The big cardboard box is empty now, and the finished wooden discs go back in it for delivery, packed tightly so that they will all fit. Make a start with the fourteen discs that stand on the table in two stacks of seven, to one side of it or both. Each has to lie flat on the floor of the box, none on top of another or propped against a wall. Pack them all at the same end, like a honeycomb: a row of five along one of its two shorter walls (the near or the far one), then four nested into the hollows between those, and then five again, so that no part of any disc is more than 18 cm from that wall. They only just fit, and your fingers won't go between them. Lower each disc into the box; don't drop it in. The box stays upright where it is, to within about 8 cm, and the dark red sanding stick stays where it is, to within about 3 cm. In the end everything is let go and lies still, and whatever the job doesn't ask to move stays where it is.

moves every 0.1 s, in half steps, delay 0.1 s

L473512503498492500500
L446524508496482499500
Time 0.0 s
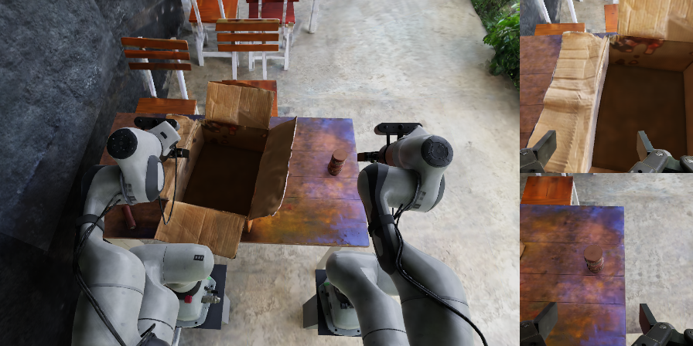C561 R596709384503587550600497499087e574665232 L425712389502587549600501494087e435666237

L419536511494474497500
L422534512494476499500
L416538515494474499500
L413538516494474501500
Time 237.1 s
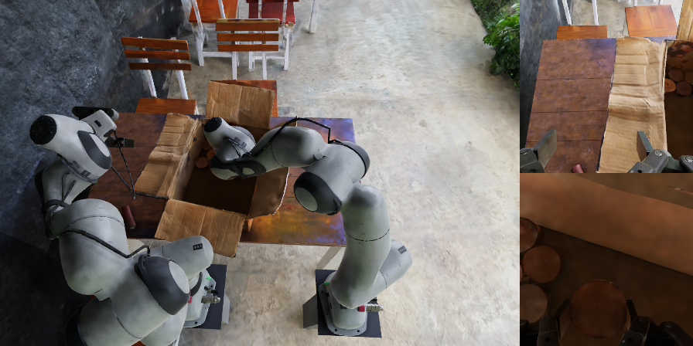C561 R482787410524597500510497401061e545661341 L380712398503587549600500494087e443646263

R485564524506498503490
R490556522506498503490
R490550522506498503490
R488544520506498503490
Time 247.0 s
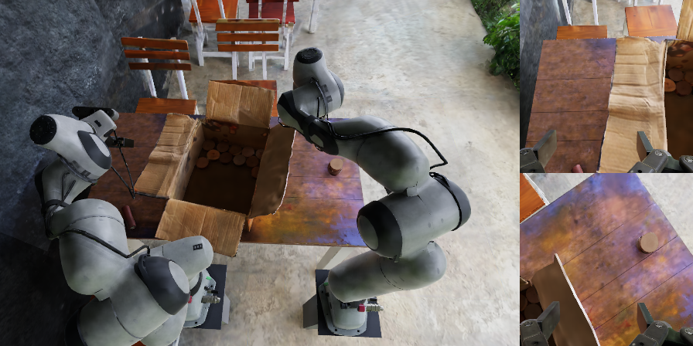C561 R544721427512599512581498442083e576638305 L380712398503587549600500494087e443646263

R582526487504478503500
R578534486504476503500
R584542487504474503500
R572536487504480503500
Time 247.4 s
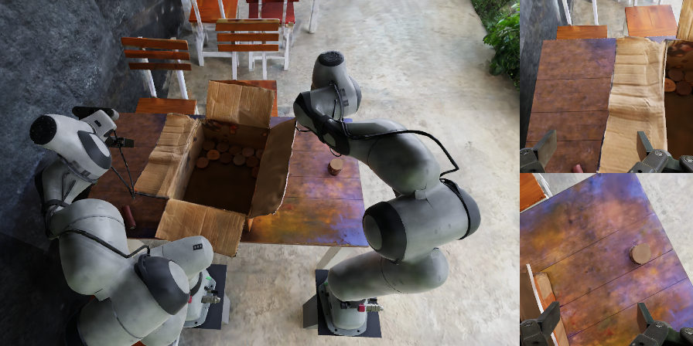C561 R556725427509599512588498453083e579637303 L380712398503587549600500494087e443646263

R567546488504480503500
R563554488504478503500
R565564490504476503500
R555556490504482501500
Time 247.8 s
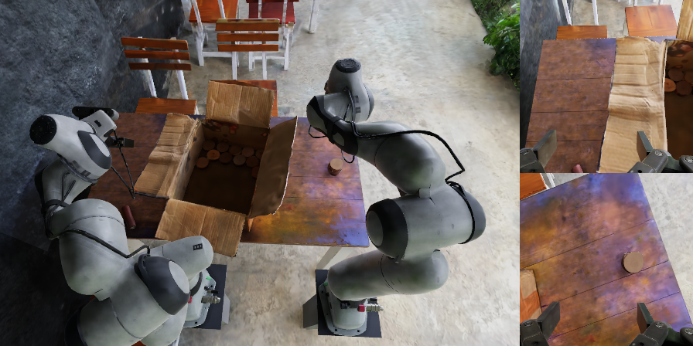C561 R566732427506599512593499463083e581637302 L380712398503587549600500494087e443646263

R550564493504484501500
R545572496502482500500
R547584501502480500500
R540574502502484500500
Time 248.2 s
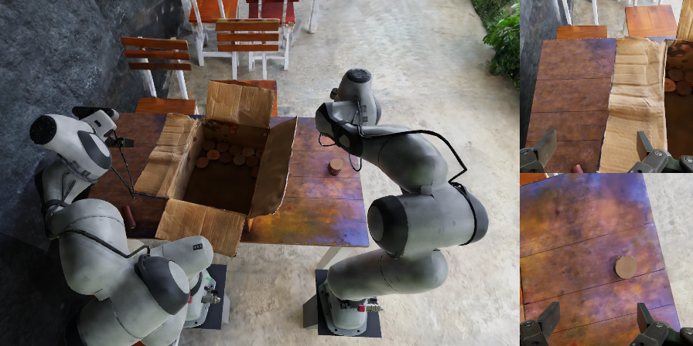C561 R574740426504599511596500473083e582637304 L380712398503587549600500494087e443646263

R540580504502486500500
R536584503502484500500
R538592503502484500500
R532578502502488500500
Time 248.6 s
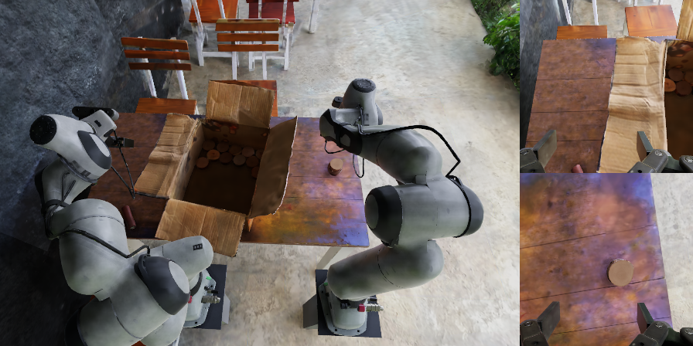C561 R580753427502599510598500482083e581638310 L380712398503587549600500494087e443646263

R530582502502488500500
R528584501502488500500
R528592501502486498500
R525578499502488498500
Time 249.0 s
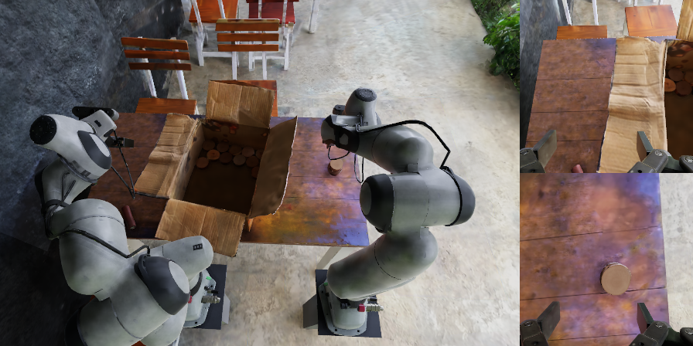C561 R583763427501600510599500488083e580640316 L380712398503587549600500494087e443646263

R522584500502492498500
R520586500502494500500
R520592500504494501500
R520580500
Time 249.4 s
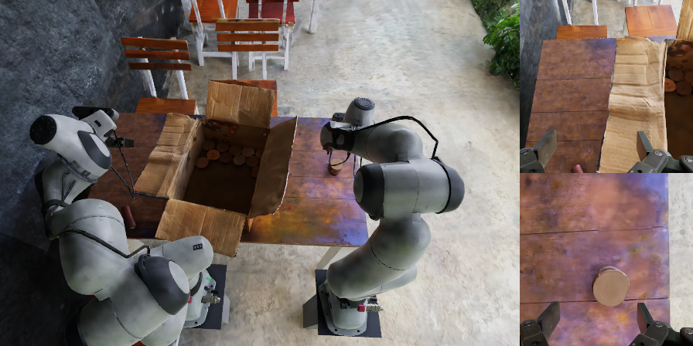C561 R586777428500600509600500493083e579643325 L380712398503587549600500494087e443646263

R517574497
R511564496
R505554497
R503546496
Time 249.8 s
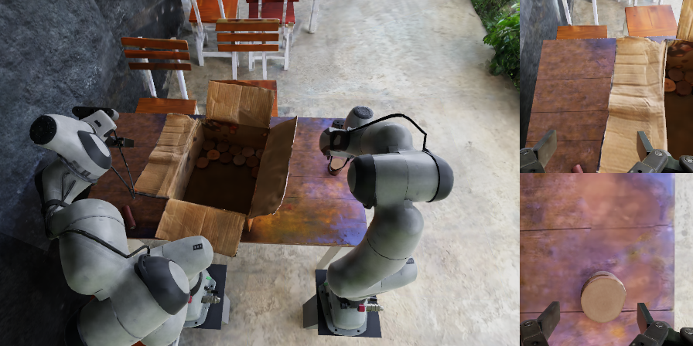C561 R588787429501600509600500494083e578646332 L380712398503587549600500494087e443646263

R503538496
R503532496
R503526496
R503524496
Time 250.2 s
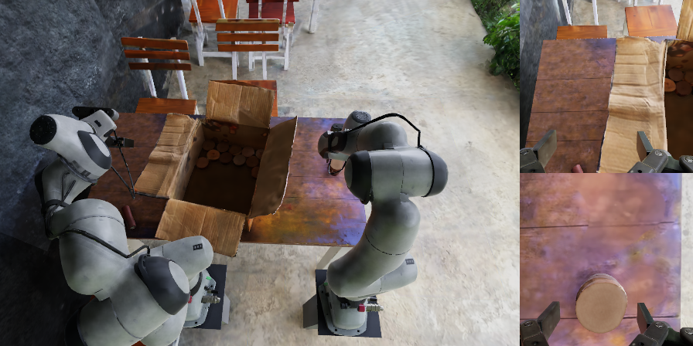C561 R588792429501600509600500494083e577648335 L380712398503587549600500494087e443646263

R502524498
R502524498
R502520498
R500514498
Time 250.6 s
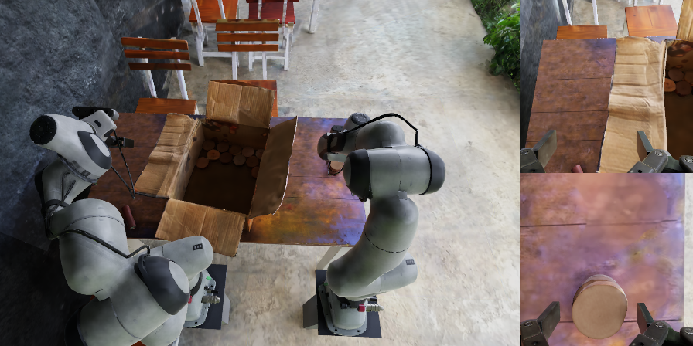C561 R588794429501600509600500494083e577649337 L380712398503587549600500494087e443646263

R500508498
R500506500
hold
hold
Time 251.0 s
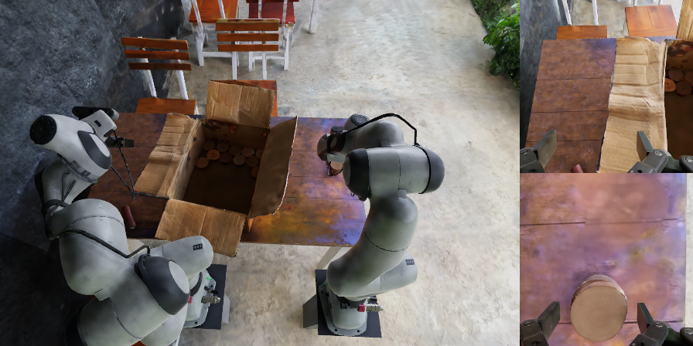C561 R588795429501600509600500494083e577650338 L380712398503587549600500494087e443646263

R501504496
R501504494
R500502492
R500500492
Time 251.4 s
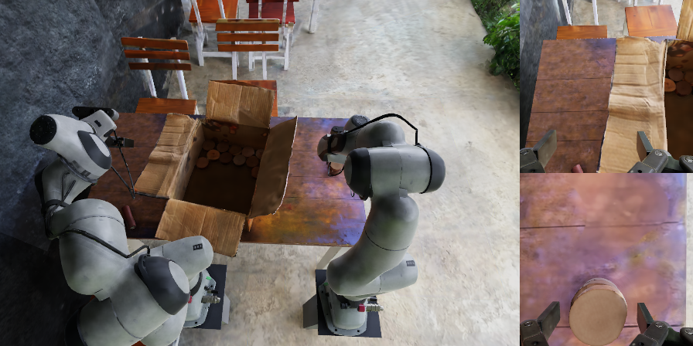C561 R589796429500599511600500494083e578650338 L380712398503587549600500494087e443646263

R497498493
R499496496
R498496498
R498494500
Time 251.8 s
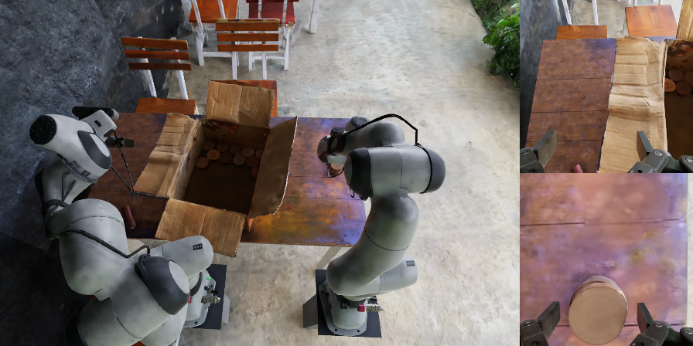C561 R589796429500599511600500494083e578650338 L380712398503587549600500494087e443646263

R498494500
R498494500500500500460
R498494500500500500460
R498496498500500500460
R498496498500500500475
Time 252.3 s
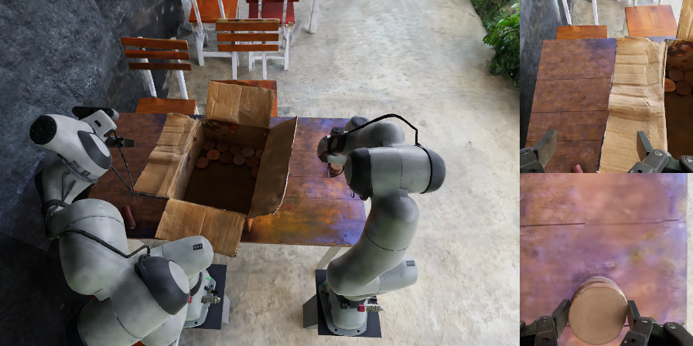C561 R589796429500599511600500494060e578650338 L380712398503587549600500494087e443646263

R498498498498500500480
R498498498498500500480
R500500498498500500480
hold
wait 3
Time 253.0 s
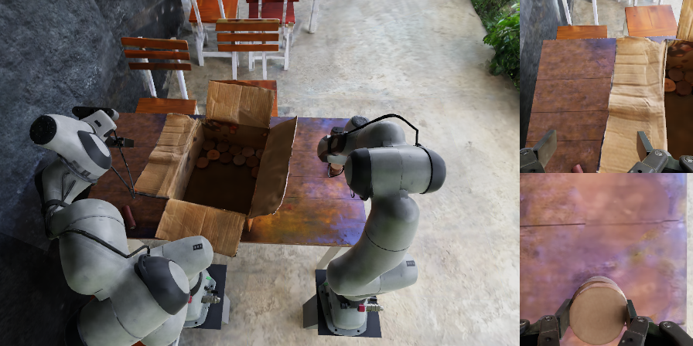C561 R589796429500599511600500494060e578649338 L380712398503587549600500494087e443646263

R493452497
R483404495
R473364493
R465340491
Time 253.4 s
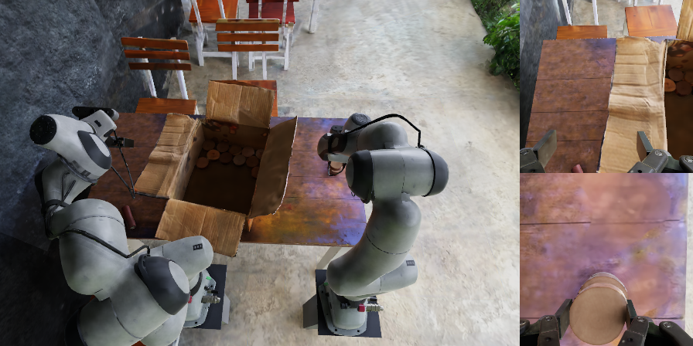C561 R586788428500600509600501496060e579646331 L380712398503587549600500494087e443646263

R458336486
R456344484
R452354483503506496490
R450360486501506496490
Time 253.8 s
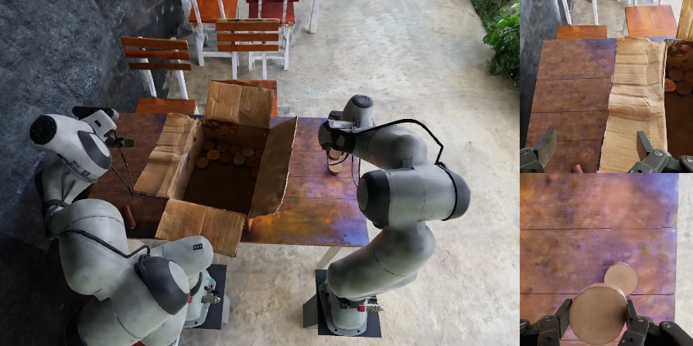C561 R579765426499600510600502496060e580640316 L380712398503587549600500494087e443646263

R445364492501506496490
R440364497501504496490
R433366501501504494490
R426370502501506494490
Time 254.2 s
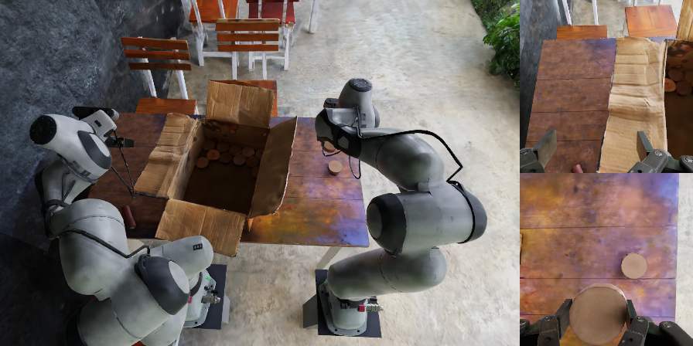C561 R569744422498600509600502496060e581637303 L380712398503587549600500494087e443646263

R414378504501506494490
R405386506501506494490
R407414509501506494490
R410438513501506494490
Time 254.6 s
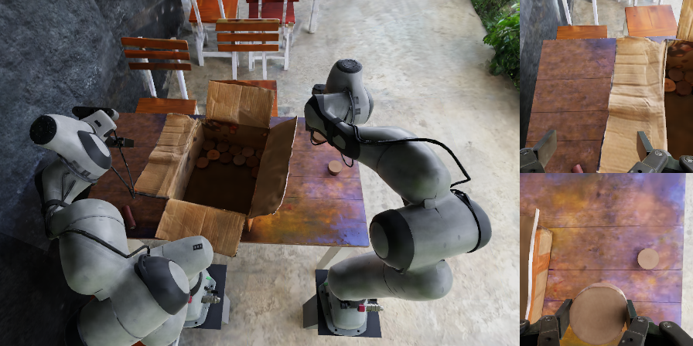C561 R553724419498600509600502496060e581637297 L380712398503587549600500494087e443646263

R416458515501506494490
R441476519501506496490
R437490523501506496490
R428502525501508496490
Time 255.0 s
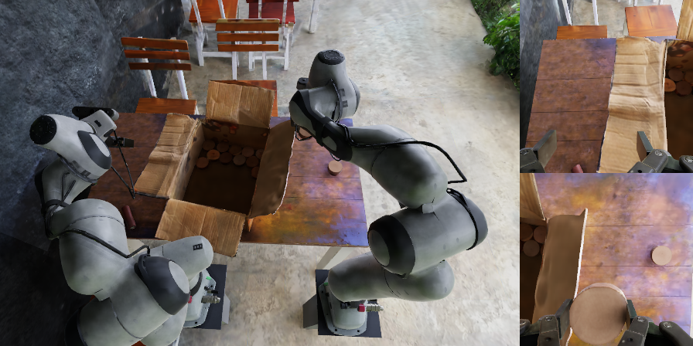C561 R543718417499600510600502496060e580637297 L380712398503587549600500494087e443646263

R412510526499508496490
R426510527499506496490
R423520528499506496490
R423528530501506496490
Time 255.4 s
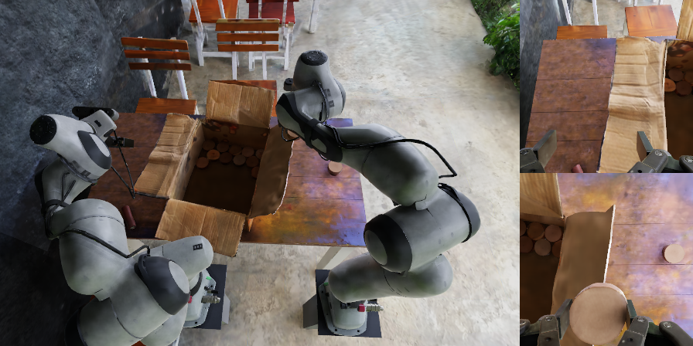C561 R530719417499600509600501496060e577637300 L380712398503587549600500494087e443646263

R415536529501506496490
R429532531502506498490
R426538535504506499490
R424544536504506499490
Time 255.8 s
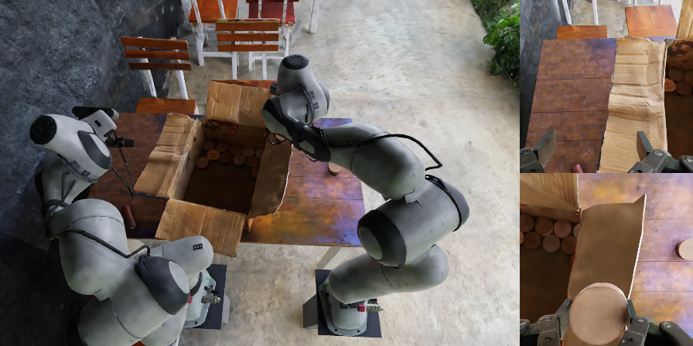C561 R521722415500600508600501495060e575637303 L380712398503587549600500494087e443646263

R416552535504506499490
R430544536505504497490
R430550538505504497490
R428554537504504499490
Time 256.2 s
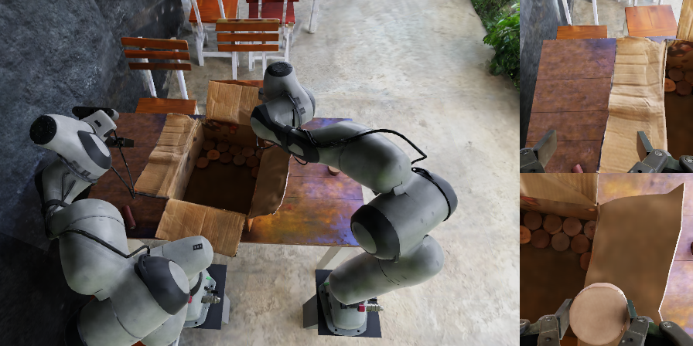C561 R510729415500600507600500496060e571639308 L380712398503587549600500494087e443646263

R420562536506506499490
R432552536506506499490
R431558534506506499490
R429560533504504499490
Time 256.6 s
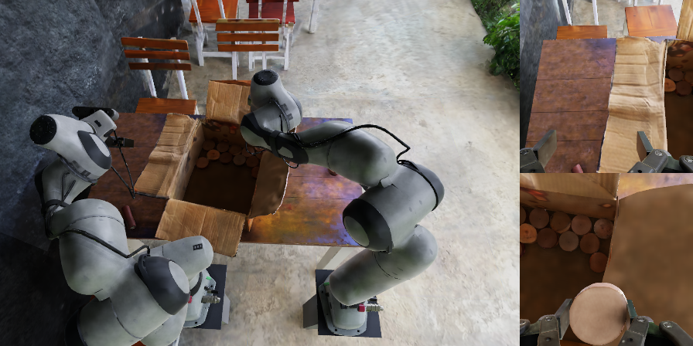C561 R502736415500600508600500495060e568640312 L380712398503587549600500494087e443646263

R420568534504504499490
R432556534504504499490
R431562534504506499490
R429566533506506501490
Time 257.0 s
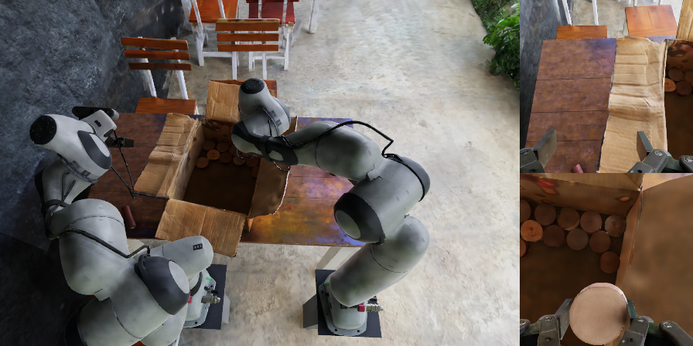C561 R493744415501600508600499496060e564642318 L380712398503587549600500494087e443646263

R421574532506506501490
R433562530506504501490
R431566530504504501490
R429570529504504501490
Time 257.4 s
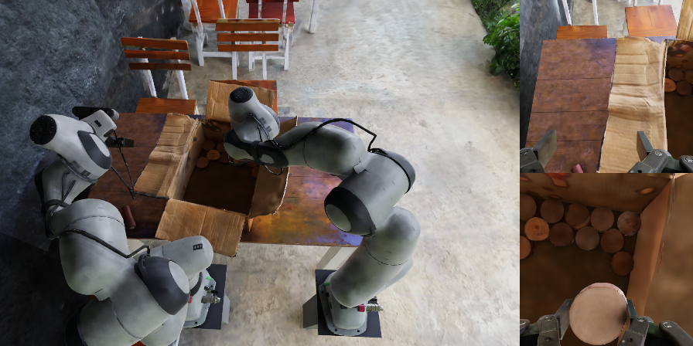C561 R486752415501600508600500495060e560645323 L380712398503587549600500494087e443646263

R423576530506506501490
R433566530506506501490
R432572528504504501490
R430576527504504501490
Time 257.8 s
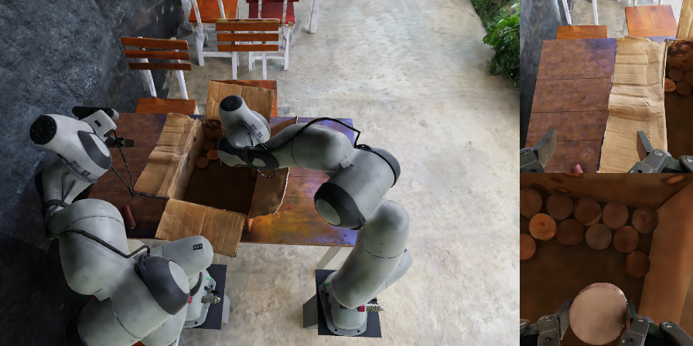C561 R478760415501600508600499495060e555649328 L380712398503587549600500494087e443646263

R423582528504504501490
R434570528506506501490
R434576526504506503490
R432580526506506503490
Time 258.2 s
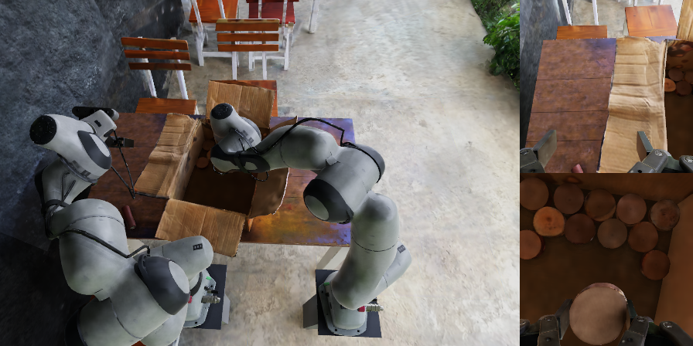C561 R471769414502600508600499496060e549654333 L380712398503587549600500494087e443646263

R430586527506504503490
R440574527506504501490
R438580525504506501490
R438584527504506501490
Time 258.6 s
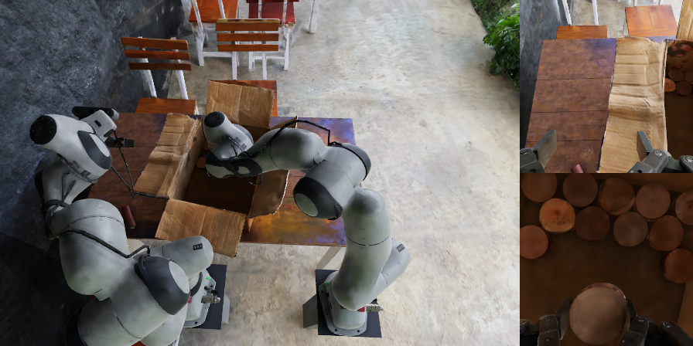C561 R463779414501600508600499496060e544659337 L380712398503587549600500494087e443646263

R436590529506506501490
R446580528506506501490
R452578528506506501490
R460570529506506501490
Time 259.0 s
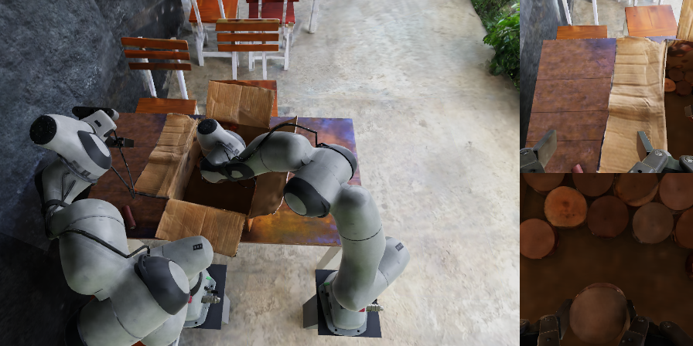C561 R457788414502600508600499496060e539666341 L380712398503587549600500494087e443646263

R466564528506504503490
R470558527506504503490
R475552526506506501490
R477546526506506501490
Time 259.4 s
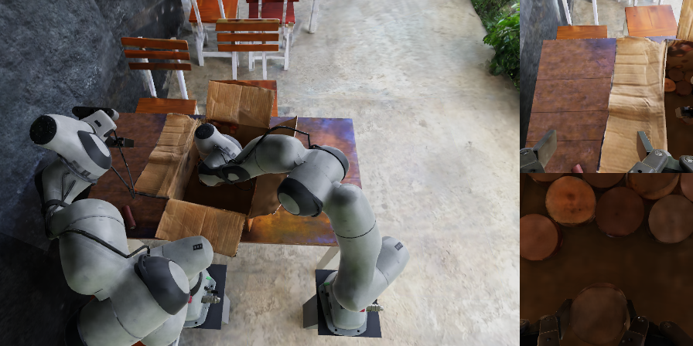C561 R453795414501600508600499496060e536671343 L380712398503587549600500494087e443646263

R477542524506506501490
R479542525506504501490
R479542523506504501490
R481542523506506501490
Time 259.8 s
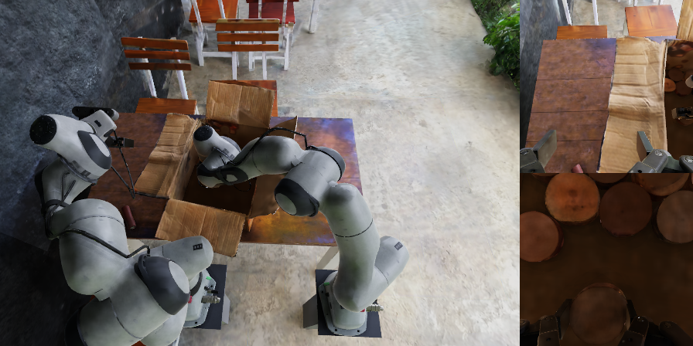C561 R452798414502600508600499496060e534673344 L380712398503587549600500494087e443646263

R481538523506506501490
R483532523508506501490
R485528524508504501490
R488526522506504501490
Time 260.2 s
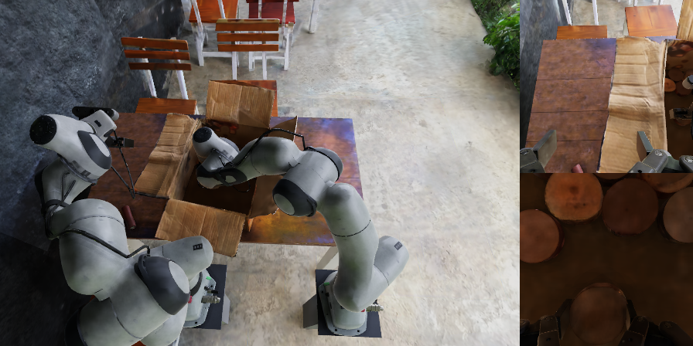C561 R451800414502600508600499496060e533675344 L380712398503587549600500494087e443646263

R490524522506506503490
R490524522506506503490
R490522519504504501490
R494518511
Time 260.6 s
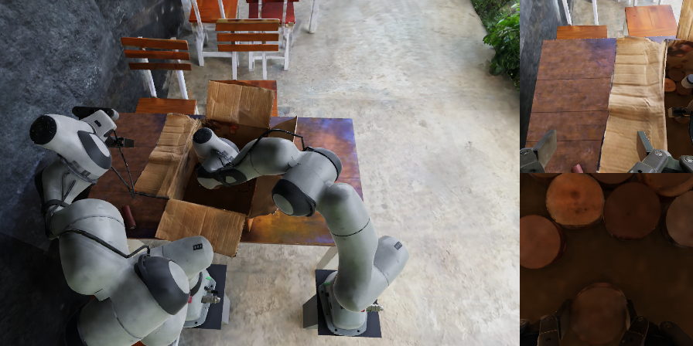C561 R451801416501600509600500494060e532676345 L380712398503587549600500494087e443646263

R495508507
R495500503
R500494500
R502494498
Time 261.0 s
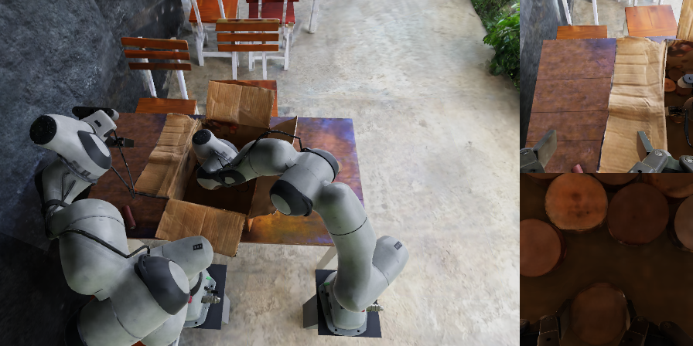C561 R449804417501599510600500494060e531679346 L380712398503587549600500494087e443646263

R505496497
R505496497
R505496495
R505496495
R505496495
R505496495
R505496495
R507498495500500500516
R507498495500500500516
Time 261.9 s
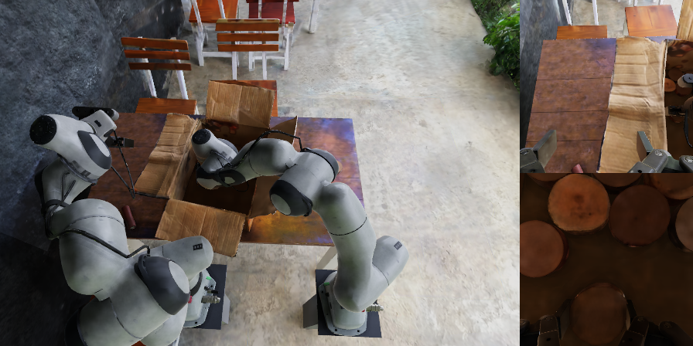C561 R449803417501599510600500494060e531678346 L380712398503587549600500494087e443646263

R507498495500500500516
R505500497500500500508
hold
hold
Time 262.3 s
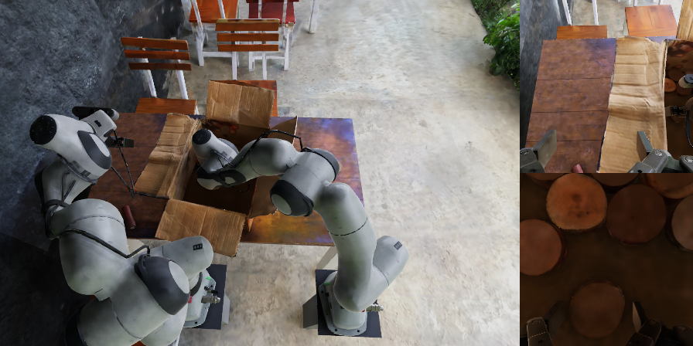C561 R450803417501599510600500494076e532678345 L380712398503587549600500494087e443646263

hold
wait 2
R497500504
R497500504
R499494473
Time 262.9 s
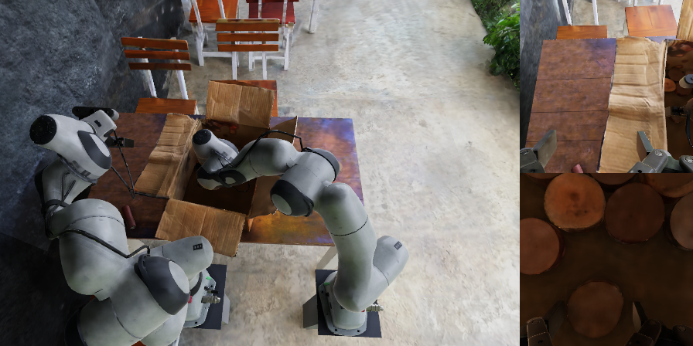C561 R450803417501599510600499494076e532677345 L380712398503587549600500494087e443646263

R501488443
R502486435
R505478418
R509474410
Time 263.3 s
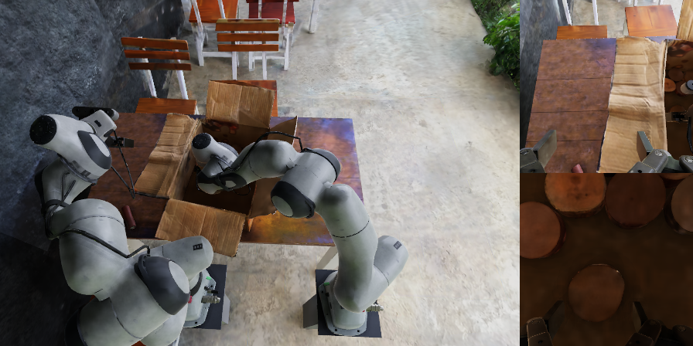C561 R449802411501599511600500493076e532674343 L380712398503587549600500494087e443646263

R511476423
R502498470
R492518519
R489524535500500500460
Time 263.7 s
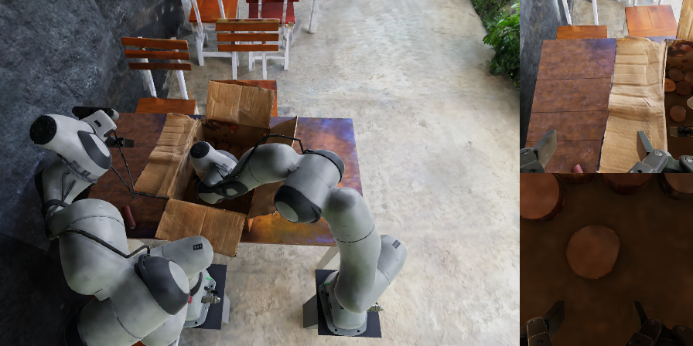C561 R450800402501599511600500493076e533669339 L380712398503587549600500494087e443646263

R488524532500500500460
R485520524500498502460
R483514515498498502475
R483510513498498502491
